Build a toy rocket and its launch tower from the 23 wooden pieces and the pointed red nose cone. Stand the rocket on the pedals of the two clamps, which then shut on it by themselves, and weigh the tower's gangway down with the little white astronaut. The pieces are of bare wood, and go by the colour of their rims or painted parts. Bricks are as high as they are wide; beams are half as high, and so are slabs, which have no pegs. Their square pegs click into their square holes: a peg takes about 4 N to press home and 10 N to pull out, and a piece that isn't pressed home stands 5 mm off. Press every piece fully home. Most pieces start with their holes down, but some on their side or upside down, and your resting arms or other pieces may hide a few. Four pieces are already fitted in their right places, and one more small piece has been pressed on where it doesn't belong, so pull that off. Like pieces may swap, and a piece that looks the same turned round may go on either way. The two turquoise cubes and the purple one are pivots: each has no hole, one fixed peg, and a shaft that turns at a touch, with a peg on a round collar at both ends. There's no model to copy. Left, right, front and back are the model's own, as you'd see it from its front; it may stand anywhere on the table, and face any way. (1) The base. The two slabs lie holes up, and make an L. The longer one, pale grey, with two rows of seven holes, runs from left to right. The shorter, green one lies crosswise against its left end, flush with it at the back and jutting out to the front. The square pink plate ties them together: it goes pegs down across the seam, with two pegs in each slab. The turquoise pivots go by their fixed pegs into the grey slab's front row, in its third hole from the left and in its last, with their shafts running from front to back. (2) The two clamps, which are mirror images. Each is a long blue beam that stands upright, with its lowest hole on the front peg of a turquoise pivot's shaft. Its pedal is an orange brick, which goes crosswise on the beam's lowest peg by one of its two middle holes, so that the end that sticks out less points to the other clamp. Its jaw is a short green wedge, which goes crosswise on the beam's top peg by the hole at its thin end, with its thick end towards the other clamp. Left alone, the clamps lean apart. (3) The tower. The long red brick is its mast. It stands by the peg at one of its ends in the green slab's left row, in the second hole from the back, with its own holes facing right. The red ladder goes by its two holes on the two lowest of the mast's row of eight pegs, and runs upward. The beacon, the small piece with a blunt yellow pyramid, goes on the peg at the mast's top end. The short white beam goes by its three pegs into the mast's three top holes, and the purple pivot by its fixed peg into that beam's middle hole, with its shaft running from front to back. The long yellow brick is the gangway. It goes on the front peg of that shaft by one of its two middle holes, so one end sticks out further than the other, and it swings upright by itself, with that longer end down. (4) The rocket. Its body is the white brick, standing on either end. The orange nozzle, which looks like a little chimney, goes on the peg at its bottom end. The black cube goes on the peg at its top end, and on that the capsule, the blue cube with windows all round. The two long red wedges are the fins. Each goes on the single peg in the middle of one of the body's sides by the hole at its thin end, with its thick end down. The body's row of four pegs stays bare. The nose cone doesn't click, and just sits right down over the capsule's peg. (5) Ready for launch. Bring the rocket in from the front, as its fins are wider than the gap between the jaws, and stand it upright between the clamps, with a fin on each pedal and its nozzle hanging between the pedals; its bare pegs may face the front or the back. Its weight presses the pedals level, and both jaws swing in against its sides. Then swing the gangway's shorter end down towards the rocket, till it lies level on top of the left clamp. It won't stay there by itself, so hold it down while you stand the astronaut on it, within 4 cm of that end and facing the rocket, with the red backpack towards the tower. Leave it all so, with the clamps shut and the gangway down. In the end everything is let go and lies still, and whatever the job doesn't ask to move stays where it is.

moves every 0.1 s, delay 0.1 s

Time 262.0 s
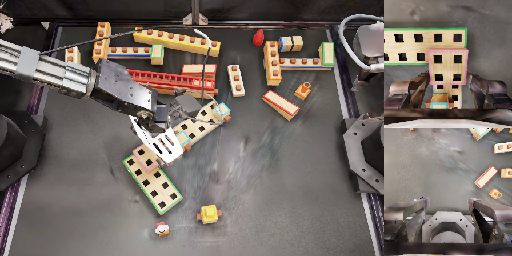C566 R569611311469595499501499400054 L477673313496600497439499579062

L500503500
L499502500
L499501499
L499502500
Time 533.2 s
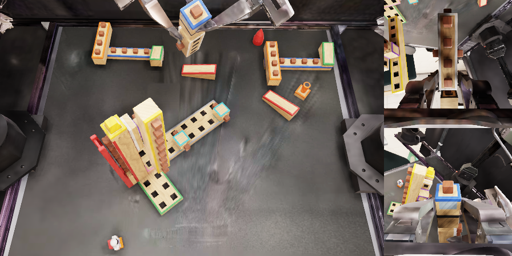C566 R498579327418544463556542428031 L499597337553563443583477551031

R500504501
R500504502
R500504502
R500504502
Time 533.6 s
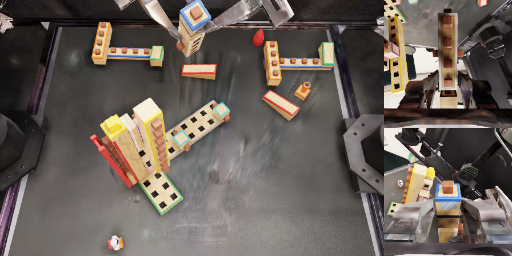C566 R498580327418544462556542428031 L499597337553563443583477551031

R500504502
R500504503
R500505503
R500504503
R499503503
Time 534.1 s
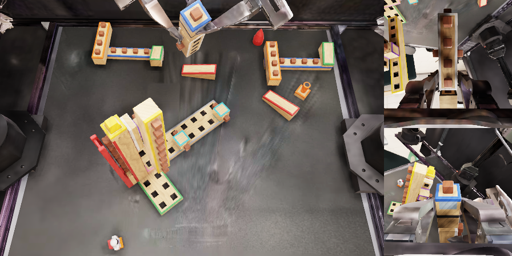C566 R498580328419544462556542428031 L499597337553563443583477551031

R499504503
R500504503
R499504503
R500504502
R500503503
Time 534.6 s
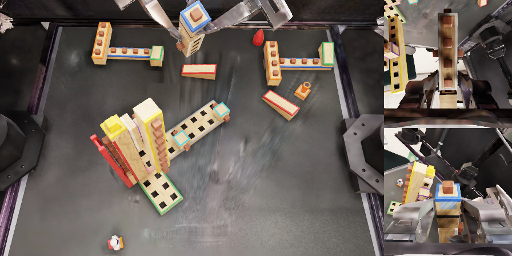C566 R498581328419544462556542428031 L499597337553563443583477551031

R500503503
R499503502
R499503502
R499503502
R500502502
R500502502
R500502502
R500502501
hold
R500501502
hold
hold
R500500500
R500500500
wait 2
R500503501499501499490 L500497498
R499506502499502498490 L501495497500501499490
R499507504500502498490 L500495496
R500508505 L501493495500501498490
R500509504501501498490 L501491492500502497490
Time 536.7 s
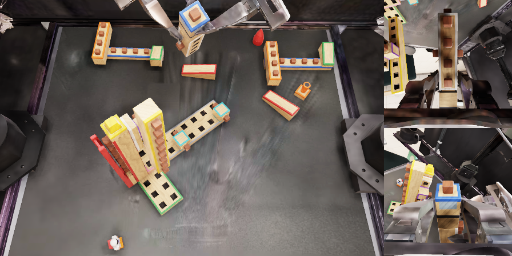C566 R497582329418544463555540427031 L499597337553563443583477552031

R500510506 L501491492500502497490
R500512507500502497490 L501490491499502497490
R500513508501502497490 L501487489500503496490
R500515509500502497490 L501486489500502496490
R500517511501502496490 L502484486499503496490
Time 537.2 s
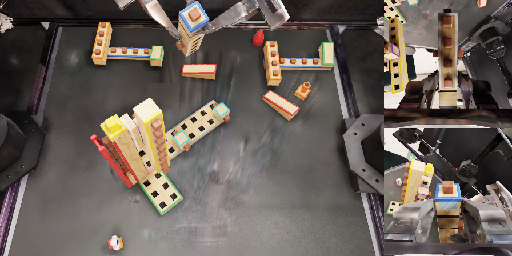C566 R497582329418544464555541427031 L498597337553563443583477551031

R500519512501502496490 L502483486499503495490
R500520512501502496490 L502482484499503495490
R500522515501503495490 L503480483499504495490
R500500500500500500490 L500500500500500500490
R500500500
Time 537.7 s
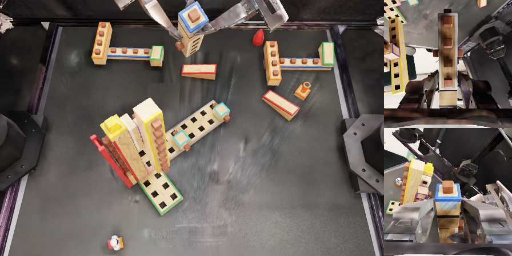C566 R497582329418544464555541427031 L498597337553563443583477551031

R500503500 L500498499
R500503501 L500498499
R500502500 L500498500
R500502500 L501499500
R500501499
L500500500
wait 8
R500498497500499501490 L500502502499499501490
R500496495 L499504503
R500496495 L500504503
R501494494 L499506505500499502490
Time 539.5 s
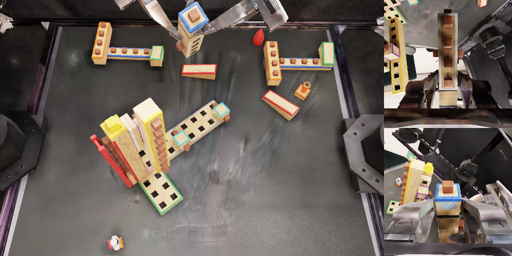C566 R497583329418545464554540426031 L498597337553563443583477551031

R501491492500498502490 L499508507
R501491493 L499508507500498503490
R500488491500498503490 L499509508501498503490
R501486489500498503490 L499511509501498503490
R501487489500498503490 L499511509501498503490
R501487490500498503490 L499512509500498504490
R500487489500498503490 L499511509501498503490
R500487489500498503490 L499511509501498503490
R500487490500498503490 L499510509501498503490
R501486490500498503490 L499511509501498503490
R500487490500498503490 L499510509501498503490
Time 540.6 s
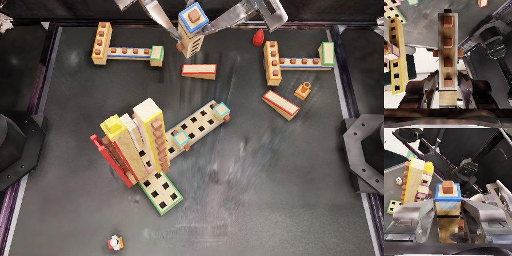C566 R497583329418545464555540426031 L499598337553563442583477551031

R501487491500498503490 L498508508501498502490
R500500500500500500490 L500500500500500500490
R500500500
hold
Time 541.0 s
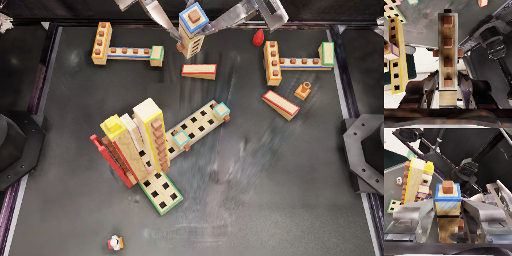C566 R497583329418545464555540426031 L499598337553562442583478551031

hold
R500499499500500501524
R500499500500500500524 L500502502
R500500500500500500520
R501504503 L501498497
R501505504 L501497496
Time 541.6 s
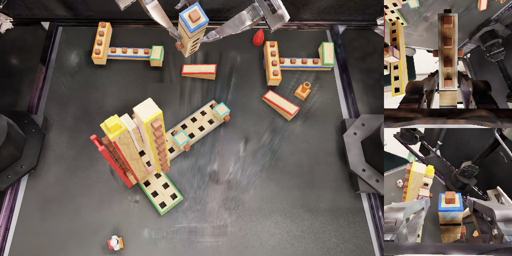C566 R497581328418544463555540426054 L498599339552564443583478552031

R501505504 L501497495
R501505503 L501497496
R500504502 L500498497
R500504503 L501497498
R510500509500501499500 L501499498
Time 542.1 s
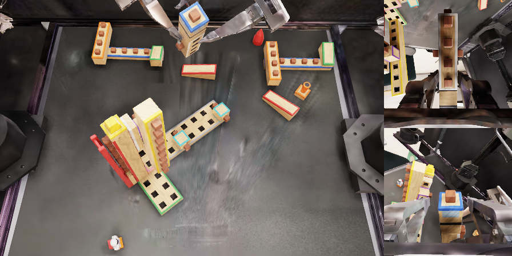C566 R497582328418545463555540427054 L498599338553563443583478552031

R519497514499502498500 L500499498
R529507523496507492500 L500499499
R534520529494511487500 L500499499
R532542532491516481500
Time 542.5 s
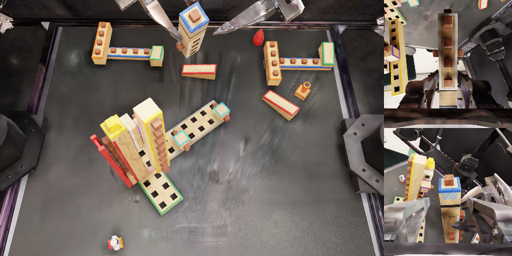C566 R504583333419548466553535423054 L498599338553563443583478552031

R528558534489520477500
R528567531488522475500 L500501502497495503490
R530568529489523475500 L500501505494490506490
R534568528490524475500 L499503510490484510490
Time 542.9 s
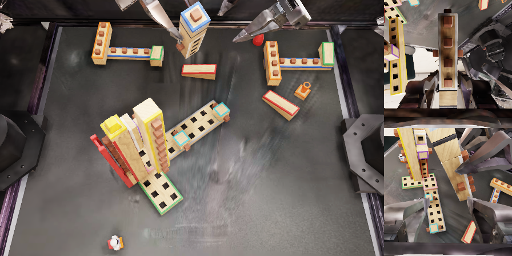C566 R515602344429566477539510408054 L499599338553563443582481555031

R537567527491524475500 L498505515487480512490
R542565524492524476500 L497505519484475514490
R546566523493525476500 L496505524481471516490
R550563520494525476500 L495505525480470517490
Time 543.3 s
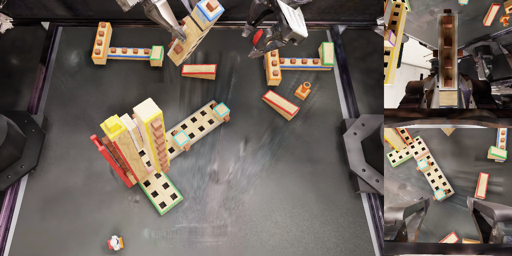C566 R528624353446583487509490401054 L499602341556563445566507575031

R552561517495525476500 L495505525480470516490
R557559513495525477500 L494506525480470516490
R560557511496524477500 L494506525480469515490
R560552508498523478500 L494507525479469515490
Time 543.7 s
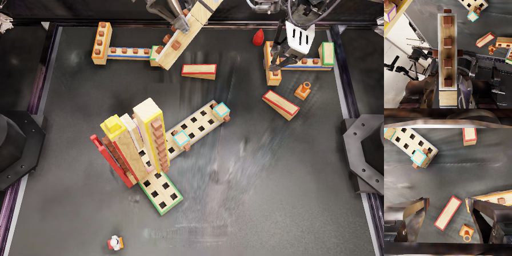C566 R547644358468595495473486405054 L498605348560562450529541587031

R558547505499521479500 L493506524479470514490
R551540502499518482500 L492506524479470514490
R546533501500515484500 L492506525479470513490
R536526499500511487500 L491506524478470513490
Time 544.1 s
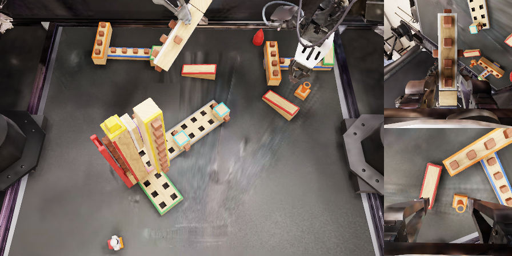C566 R566657359489599499446494416054 L497608355565562456487566574031

R530521499500508490500 L490506526478470512490
R519514498499504494500 L490506525478470512490
R511510499499502496500 L490506525478470511490
R505506500 L489507524478470511490
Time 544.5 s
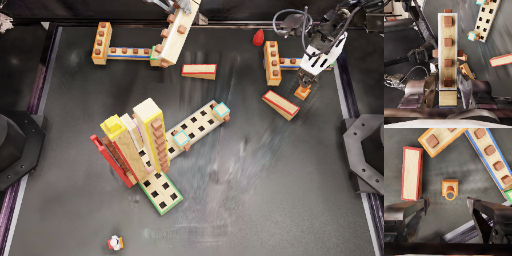C566 R574662359498600500438499422054 L495611362569562462452578540031

R504506499 L488507524478470511490
R503506499 L487506525477470510490
R504506499 L487507524477470510490
R503504499 L487507523479472508490
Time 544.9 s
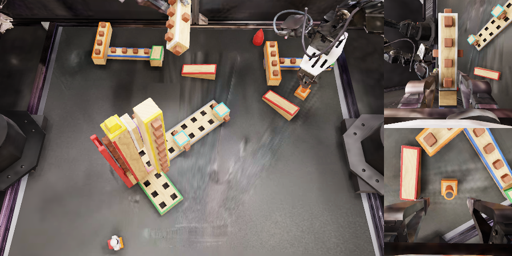C566 R574663359499600500438499422054 L493614369572562469433574493031

R502503499 L487508521480474508490
L488505519483478506490
L489504517486481505490
L491503514490485504490
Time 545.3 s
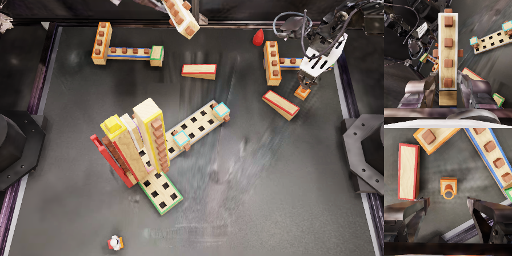C566 R575664358500600500438500422054 L490617374574562475434560455031

L491503512492488503490
L493500509497493502490
L494500507500496501490
L495499506
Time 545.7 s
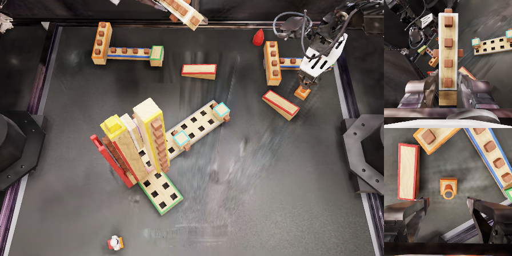C566 R575664359500600500438500422054 L489618377575563477438552441031

L495499505
L495499505
L495500504
L496499504
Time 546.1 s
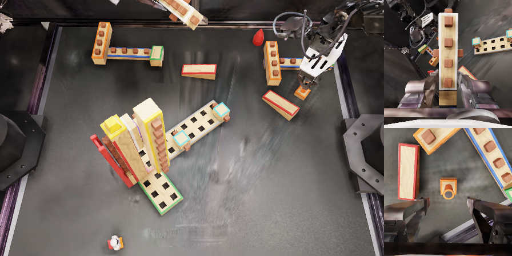C566 R575664359500600500438500422054 L489618377575563478439553441031

L497499503
L498500502
hold
hold
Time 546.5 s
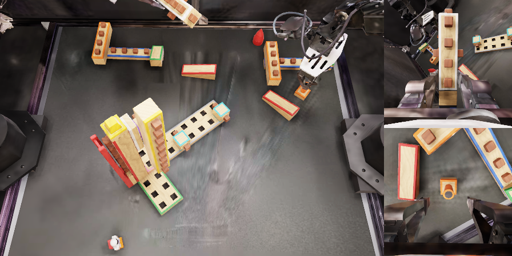C566 R575664358500600500438500422054 L488618378575563480439553441031

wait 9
R501511500
R501521500
R501517500
R501517500
R500517501
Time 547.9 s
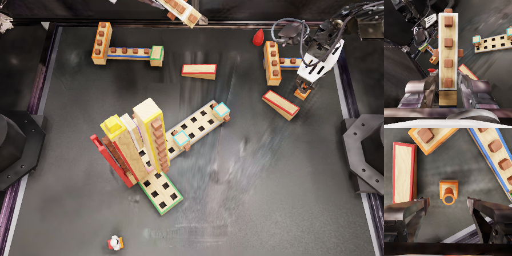C566 R575669358500600500438500422054 L488618378575563480439553441031

R501518500
R501515500
R501512501
R501510501
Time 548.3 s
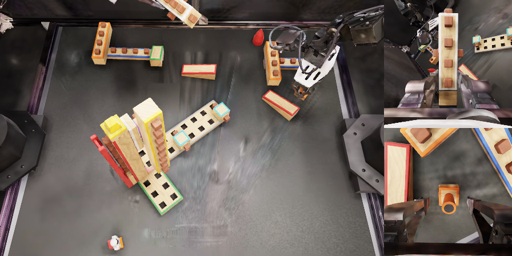C566 R575675358500600500438500422054 L488618378575563480439553441031

R501509500
R501509499
R501509500
R501508500
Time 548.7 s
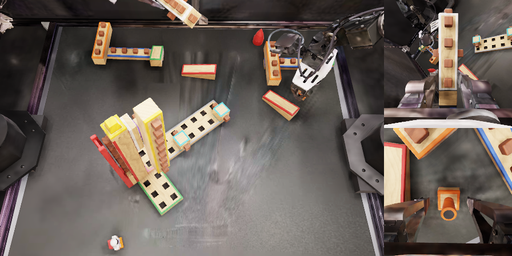C566 R575678358500600500438500422054 L488618378575563480439553441031

R501505500
R502503500
hold
hold
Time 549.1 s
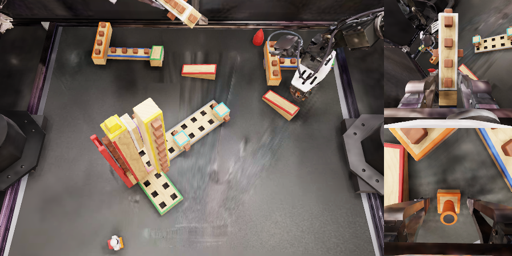C566 R575679358500600500438500422054 L488618378575563480439553441031

R501501500500500499460
R501501500500500499460
R500501499499500500461
R500501498499500500470
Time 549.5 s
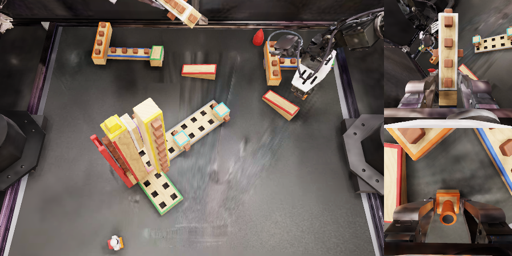C566 R575679359500600501438501422031 L488618378575563480439553441031

R500501498499500500470
R500501499499500500470
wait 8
R499488500500498500490
R497476501500496500490
R491460506503486499490
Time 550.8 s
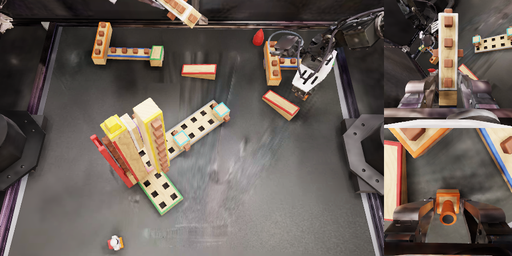C566 R576678358501600499438500421031 L488618378575563480439553441031

R484449512507476499490
R478451514509466497490
R474457516511460496490
R472459515511458495490
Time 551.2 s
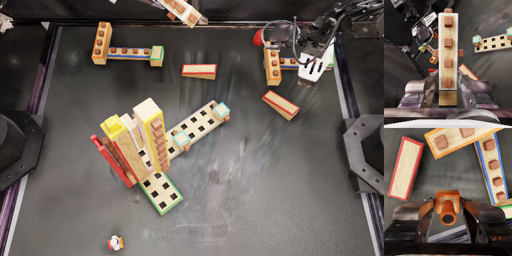C566 R572665361505600505465507407031 L488618378575563480439553441031

R471459515512458494490
R470456513512458493490
R470454512513459492490
R469450510513459491490
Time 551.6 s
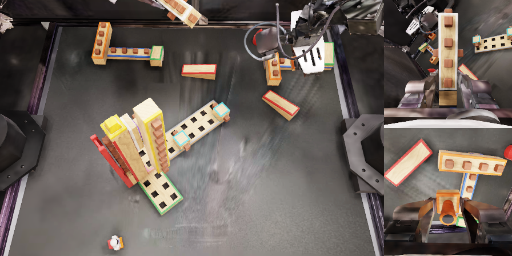C566 R563652366508597522525519405031 L488618378575563480439553441031

R469447510514460491490
R470444507515460490490
R470442505515461489490
R470443503516462488490
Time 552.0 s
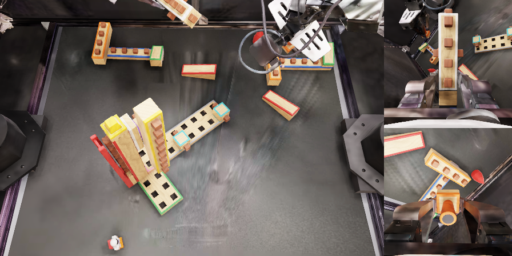C566 R555638369508592537566523428031 L488618378575563480439553441031

R470445501517463487490
R468453500519464487490
R466461498520464486490
R463468496521465485490
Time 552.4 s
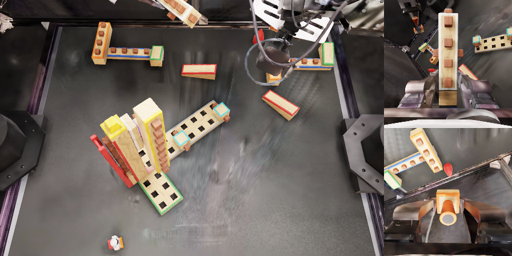C566 R545624369502583556594517471031 L488618378575563480439553441031

R460473494521465484490
R456475488522465484490
R455475485522466484490
R454474479523466484490
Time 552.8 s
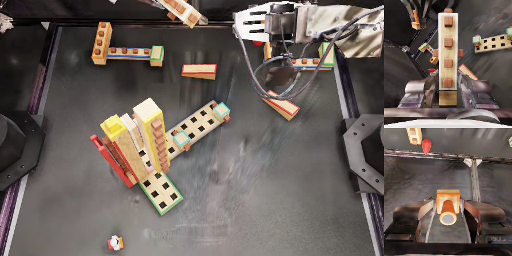C566 R532617367490568573599497516031 L488618378575563480439553441031

R453473476524467484490
R454473472524468485490
R456474470524470486490
R459477476522475488490
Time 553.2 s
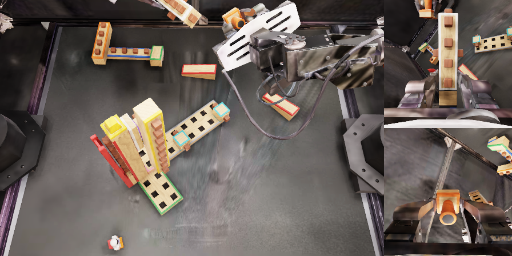C566 R517610359472551581582468548031 L488618378575563480439553441031

R462481481519479490490
R468488493514485494490
R472492501511488496490
R482492503507493498490
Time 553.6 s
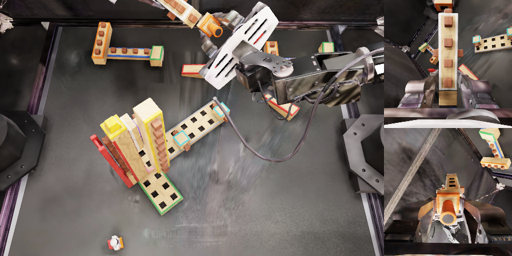C566 R505608354458540581563449558031 L488618378575563480439553441031

R491491504505497500490
R496489504503499501490
R498490503
R498490503
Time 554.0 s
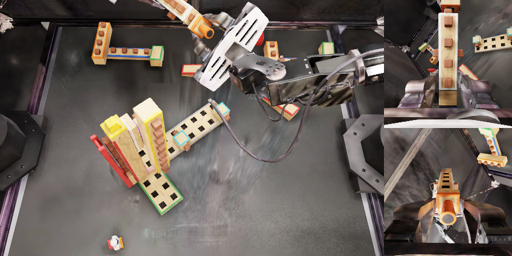C566 R502609354455538580560446559031 L488618378575563480439553441031

R499491503
R499492502
R500494502
R501495502
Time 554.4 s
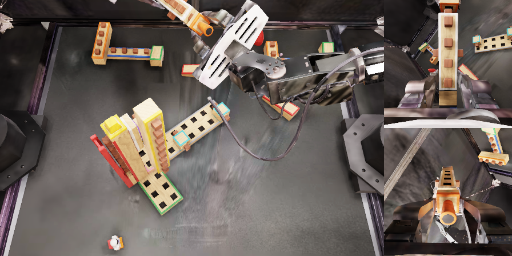C566 R501607354454537581560446559031 L488618378575563480439553441031

R500496501
R500498500
hold
hold
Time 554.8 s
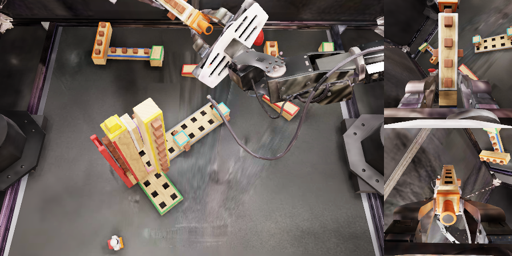C566 R501606354454537581560445559031 L488618378575563480439553441031

hold
R500498500
R499498500
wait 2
R500500498
R501500497
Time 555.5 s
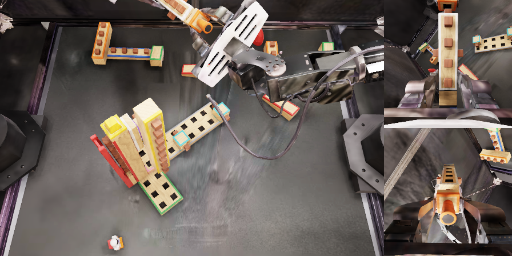C566 R501606354454536581560445559031 L488618378575563480439553441031

R501501498
R499500498
R499500499
hold
R499500500
hold
R499502500
R499501501
hold
R499501501
R498502501
R498502501
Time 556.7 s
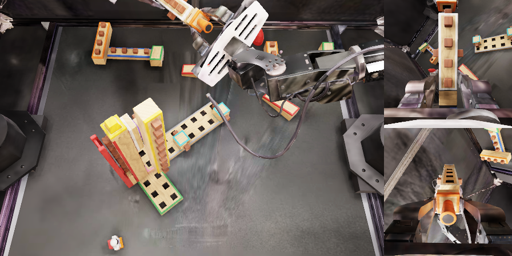C566 R501606355454537581560446559031 L488618378575563480439553441031

R498502501
R498502501
R498503501
R499503501
R498503501
R498503501
R499502502
R499501501
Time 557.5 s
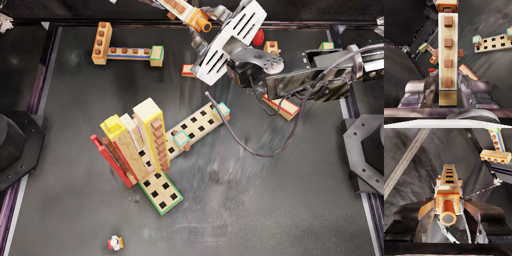C566 R500606355454537581560446559031 L488618378575563480439553441031

R499502501
hold
R499500502
R499501502
R499502503
R499501503
R500501503
R500500502
